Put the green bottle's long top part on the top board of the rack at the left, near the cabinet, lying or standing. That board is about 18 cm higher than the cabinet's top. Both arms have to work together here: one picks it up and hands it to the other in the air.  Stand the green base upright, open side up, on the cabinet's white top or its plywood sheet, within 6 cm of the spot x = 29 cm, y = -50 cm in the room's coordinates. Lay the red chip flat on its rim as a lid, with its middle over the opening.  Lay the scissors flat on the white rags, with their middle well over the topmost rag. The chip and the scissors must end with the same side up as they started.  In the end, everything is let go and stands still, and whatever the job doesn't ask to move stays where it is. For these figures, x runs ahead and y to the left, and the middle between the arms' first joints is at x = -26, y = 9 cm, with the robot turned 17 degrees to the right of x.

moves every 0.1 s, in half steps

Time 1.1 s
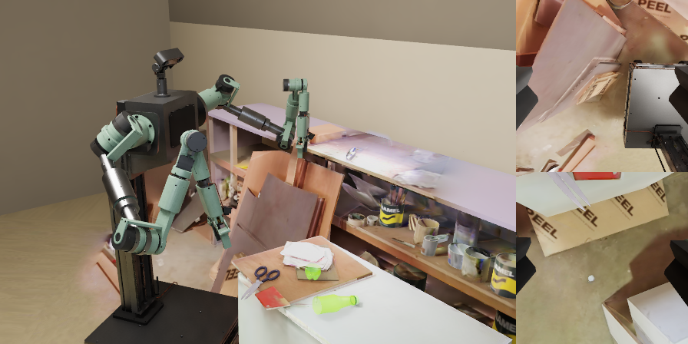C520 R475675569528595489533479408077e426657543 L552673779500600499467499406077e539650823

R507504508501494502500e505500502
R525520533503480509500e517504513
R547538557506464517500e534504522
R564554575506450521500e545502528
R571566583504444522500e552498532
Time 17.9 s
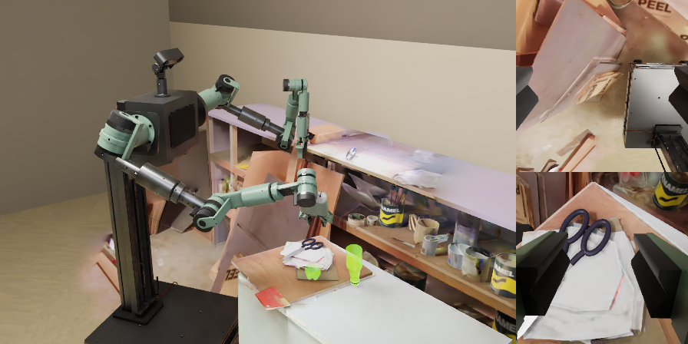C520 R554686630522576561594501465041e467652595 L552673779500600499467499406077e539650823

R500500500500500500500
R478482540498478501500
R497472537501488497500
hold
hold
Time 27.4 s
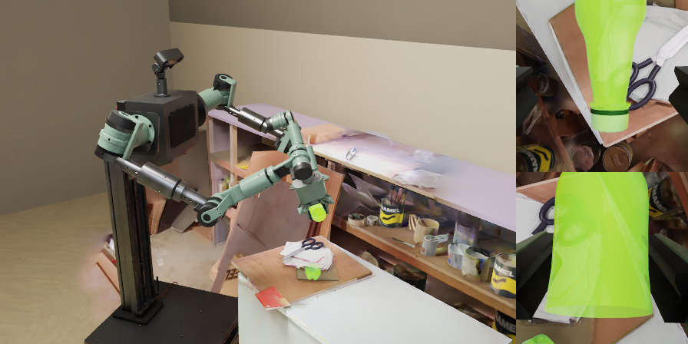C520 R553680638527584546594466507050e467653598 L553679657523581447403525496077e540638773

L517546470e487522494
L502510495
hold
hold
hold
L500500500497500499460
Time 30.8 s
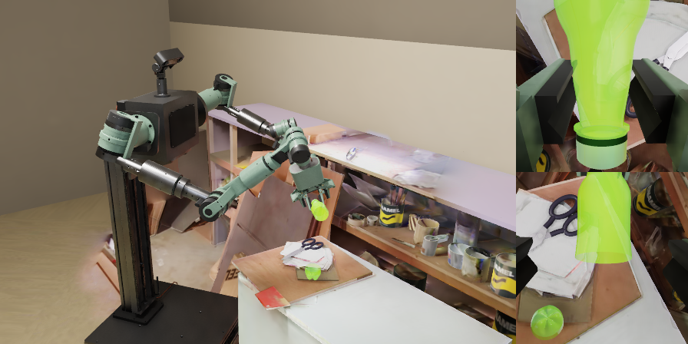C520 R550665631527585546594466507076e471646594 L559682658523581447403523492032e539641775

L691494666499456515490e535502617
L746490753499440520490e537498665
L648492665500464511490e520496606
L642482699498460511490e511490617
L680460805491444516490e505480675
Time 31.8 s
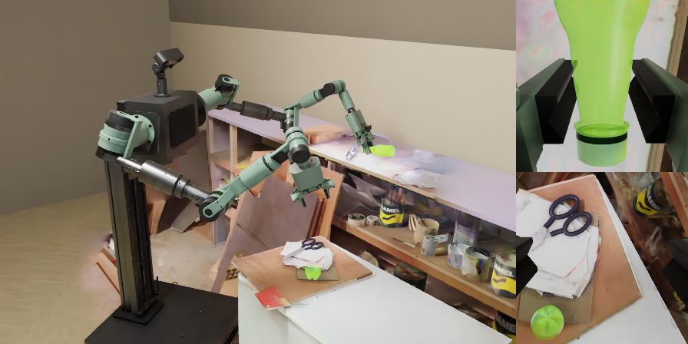C520 R550665631527585546594466507076e471646594 L632664776542584465436500423032e541632841

L511482560498490501490e491490529
L502498510
hold
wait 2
L499530498e491516505
L500586500e476544511
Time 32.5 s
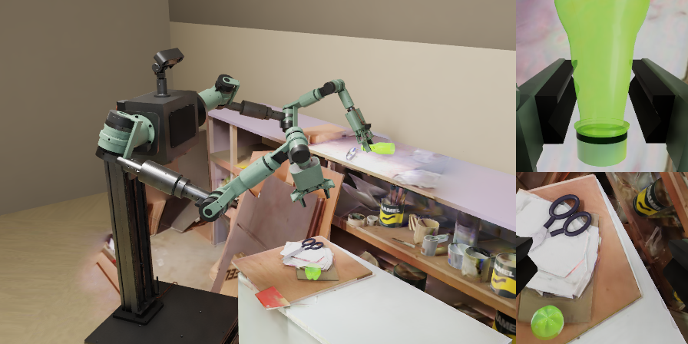C520 R550665631527585546594466507076e471646594 L632667779542584465438499422032e540633844

L499598503e473548512
L498550501e486524507
L498512501
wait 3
L500502500
L500504500
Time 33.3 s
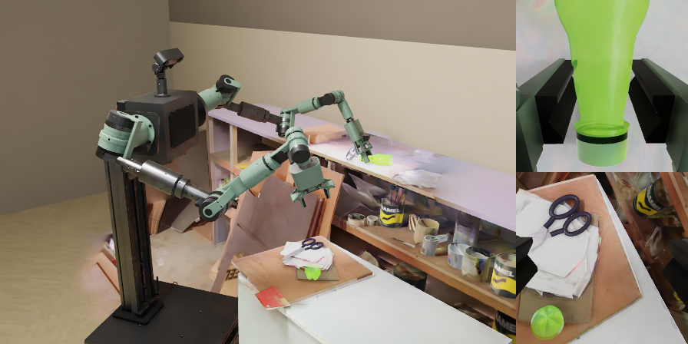C520 R550665631527585546594466507076e471646594 L632678779542584465438499422032e537638845

L500504500
L500504500
L500500500
hold
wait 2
L500500500500500500524
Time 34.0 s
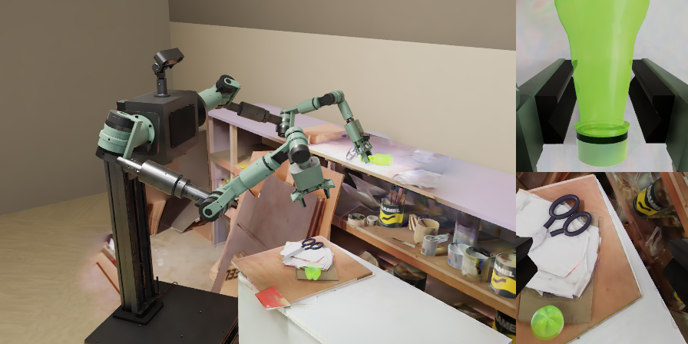C520 R550665631527585546594466507076e471646594 L632678779542584465438499422033e537639845

L500500500500500500524
L500500500500500500520
L500500500500500500506
hold
hold
hold
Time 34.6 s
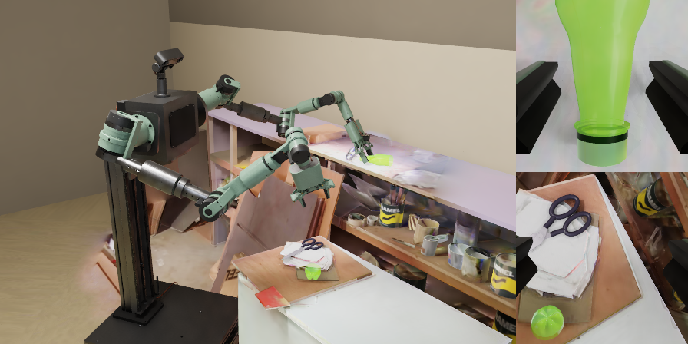C520 R550665631527585546594466507076e471646594 L632678779542584465438499422054e537638846

L484472510500500500521
L470442524500500500521
L466432530500500500516
L466432530500500500505
L482462515
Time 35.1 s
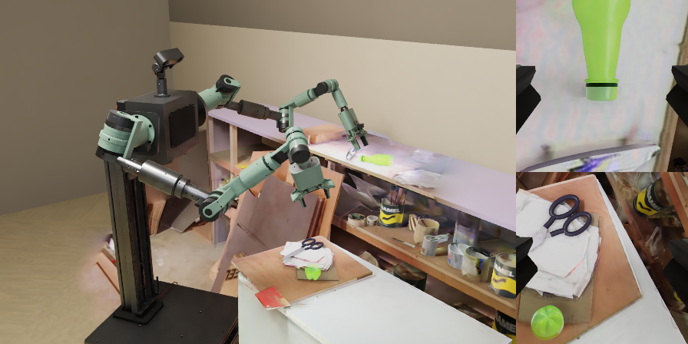C520 R550665631527585546594466507076e470646594 L625664785542584466437500422075e536634851

L497490503
hold
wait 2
R501506497501506502500e498504501
R504520488501518508500e496510506
R508536476501532515500e493516515
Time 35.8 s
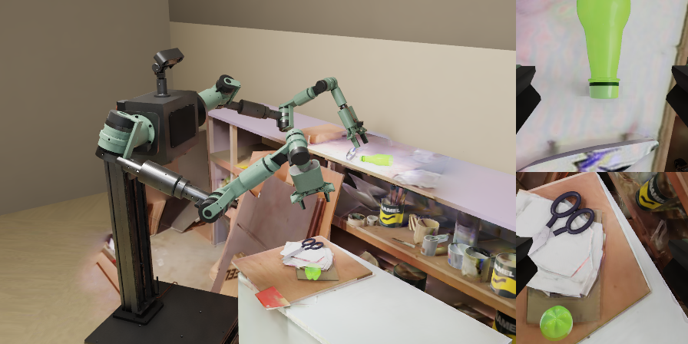C520 R550668629527586544596471498076e470648595 L625663786542584466437500422075e536633852

R511552466501546519500e491522521
R508566457499556522500e486530526
R502574448498562524500e485532529
R496580442499568526500e483532530
R488580438499570526500e481532530
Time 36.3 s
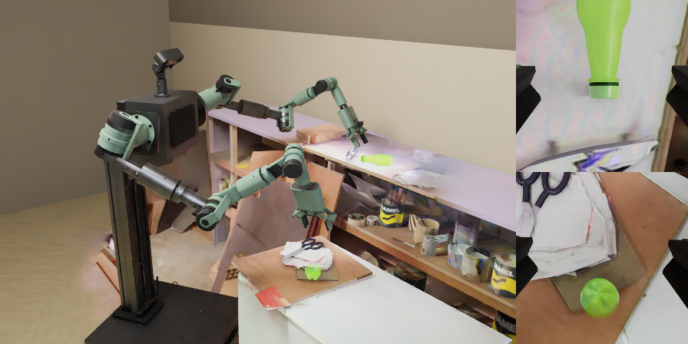C520 R551687616528592527582491444076e466655602 L625663786542584466437500422075e536633852

R480576441498566524500e481530530
R476572445497560520500e481528528
R472562453497552516500e481526524
R475546462498538511500e487518517
R486526480498522507500e493508509
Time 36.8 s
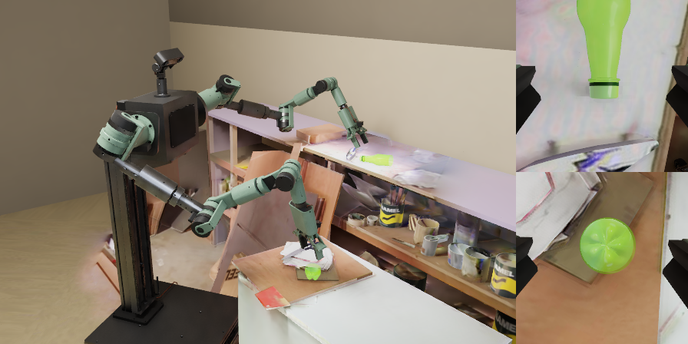C520 R546702603523596512547500412076e462661608 L625663786542584466437500422075e536633852

R495510493499508503500e499502503
hold
hold
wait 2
R506534500e494508500
R515598499e477526502
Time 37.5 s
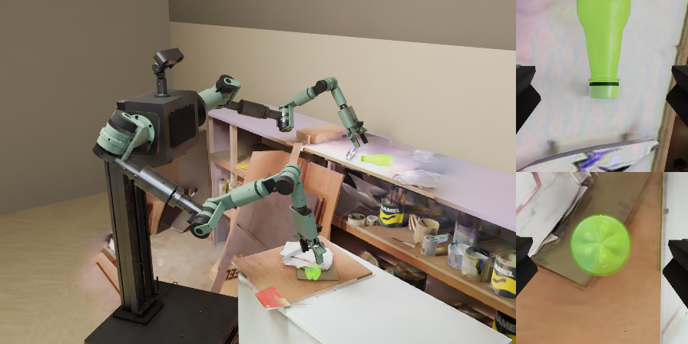C520 R547708602524597511545499411076e461662608 L625663786542584466437500422075e536633852

R509614501e473530501
R500560500e485516501
R498512501
hold
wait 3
R503494501
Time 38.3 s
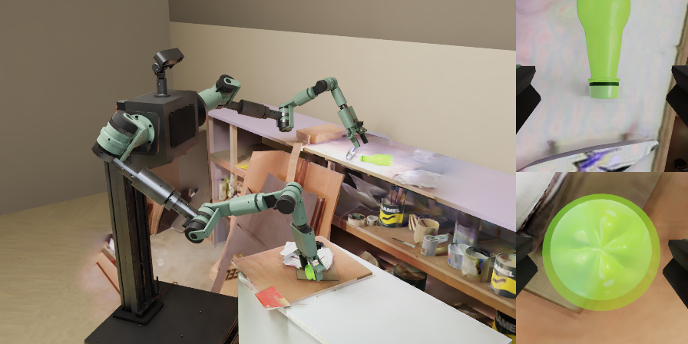C520 R547721602522597511545500411075e457666609 L625663786542584466437500422075e536633852

R507488502
R505492502500500500470
R503498501500500500470
R500500500500500500479
R500500500500500500495
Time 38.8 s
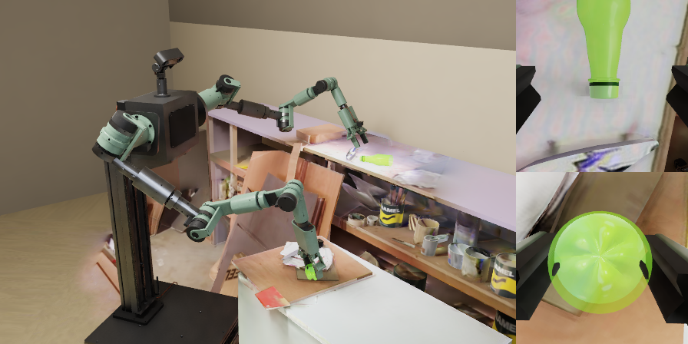C520 R548719603523597511545500411051e459665609 L625663786542584466437500422075e536633852

R500500500500500500495
R500500500500500500495
R498470501500500500505
R500440500
R504458499
R500490500
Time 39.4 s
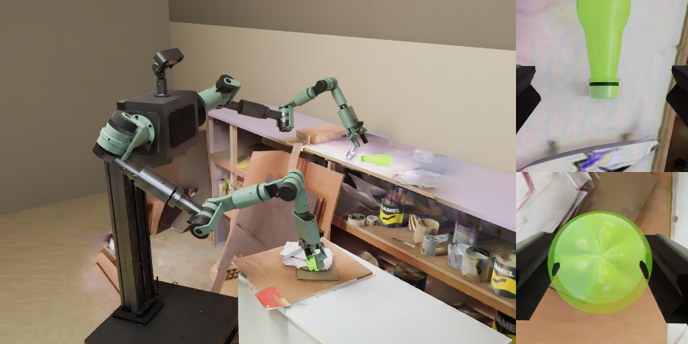C520 R549710603524596512546500411051e461662609 L625663786542584466437500422075e536633852

hold
hold
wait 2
R506506470500510500500e504496492
R513520395502534499500e504492475
R508534318502556499500e505488456
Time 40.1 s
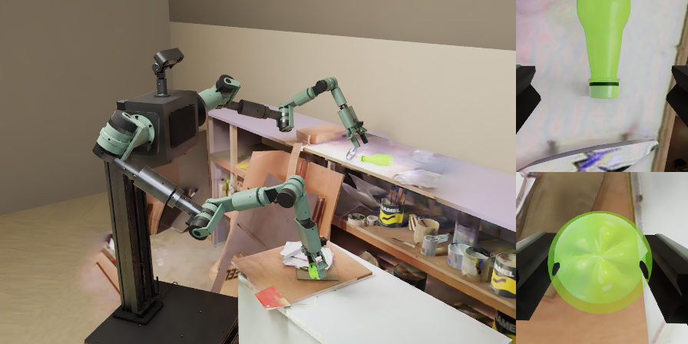C520 R550713588526596508530500404052e461662606 L625663786542584466437500422075e536633852

R490544286500564500500e504486447
R474546307498556501500e501488451
R473532376498536501500e498492467
R486514450500514500500e499496485
R498504494
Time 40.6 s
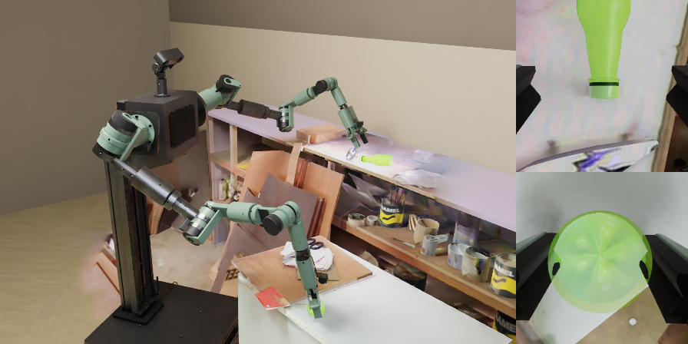C520 R546721553526596498495499400051e461659597 L625663786542584466437500422075e536633852

hold
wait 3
R502502499
R500504500
R500504500
R499504498
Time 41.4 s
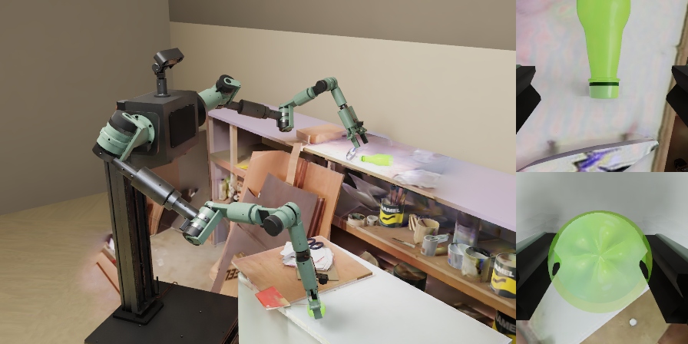C520 R546722553526596498495499400051e461660597 L625663786542584466437500422075e536633852

R499504498
R500506500
R500506500
R500504500
R500504500
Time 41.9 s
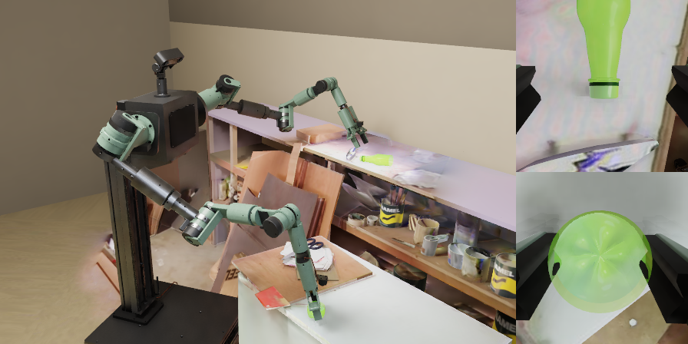C520 R546723553526596498495499400051e461660597 L625663786542584466437500422075e536633852

R500506500e496502489
R499506498e495504487
R500500500
R500500500
R498502501
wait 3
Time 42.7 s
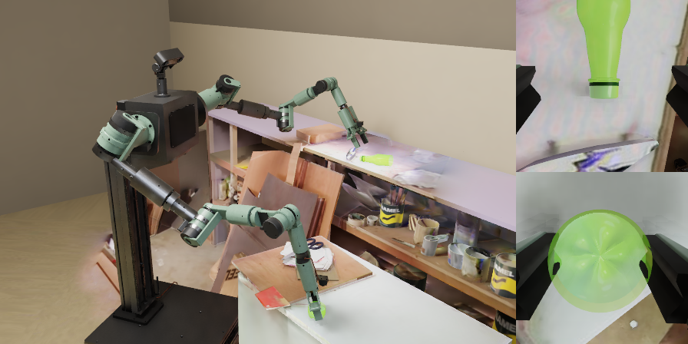C520 R546723553527596498495500400051e460661596 L625663786542584466437500422075e536633852

R500500500500500500524
R500500500500500500524
R500500500500500500519
R500500500500500500505
hold
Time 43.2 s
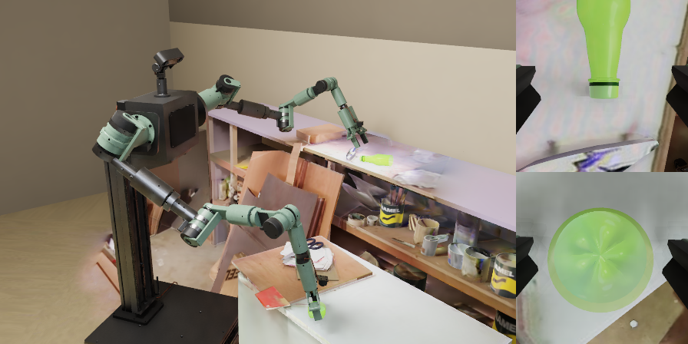C520 R546723553527596498495500400075e460660596 L625663786542584466437500422075e536633852

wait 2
R500464500
R500430500
R504450499
R502486499
hold
